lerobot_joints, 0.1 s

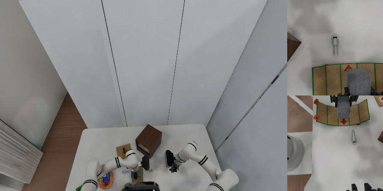R joints 32 78 -107 -99 -106 -92 130, 291 -209 155, 1 24 -97, 100 0 1, 18. L joints -64 -110 131 76 123 88 -159, 284 44 81, 0 -1 -100, -100 2 0, 40. Camera -48 -35 1271, 69 -1 -72, -4 -100 -3
{"right_j1.pos": 31.6, "right_j2.pos": 78.3, "right_j3.pos": -107.2, "right_j4.pos": -99.1, "right_j5.pos": -105.6, "right_j6.pos": -91.5, "right_j7.pos": 130.5, "right_grip.pos": 31, "left_j1.pos": -63.8, "left_j2.pos": -109.9, "left_j3.pos": 130.9, "left_j4.pos": 76.4, "left_j5.pos": 123.4, "left_j6.pos": 88.1, "left_j7.pos": -159.0, "left_grip.pos": 66}

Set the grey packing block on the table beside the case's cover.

{"right_j1.pos": 31.6, "right_j2.pos": 78.3, "right_j3.pos": -107.2, "right_j4.pos": -99.1, "right_j5.pos": -105.6, "right_j6.pos": -91.5, "right_j7.pos": 130.5, "right_grip.pos": 31, "left_j1.pos": -56.1, "left_j2.pos": -101.2, "left_j3.pos": 131.9, "left_j4.pos": 93.7, "left_j5.pos": 122.0, "left_j6.pos": 93.0, "left_j7.pos": -163.6, "left_grip.pos": 45}
